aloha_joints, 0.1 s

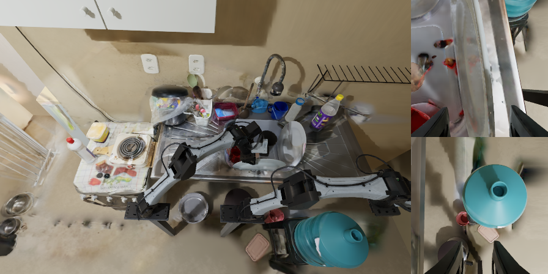R joints -90 110 119 -70 0 0, -1 -689 374, 0 -49 -87, -100 1 0, 25. L joints -58 138 133 -59 22 33, 243 -284 239, -12 -53 -84, -99 13 6, 48. Camera -185 -38 1098, 54 0 -84, 3 -100 2
[-1.015, 2.416, 2.321, -1.037, 0.392, 0.582, 0.49, -1.567, 1.911, 2.075, -1.219, 0.008, 0.006, 0.25]

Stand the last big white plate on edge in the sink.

[-1.005, 2.393, 2.322, -1.110, 0.370, 0.592, 0.57, -1.567, 1.911, 2.075, -1.219, 0.008, 0.006, 0.26]
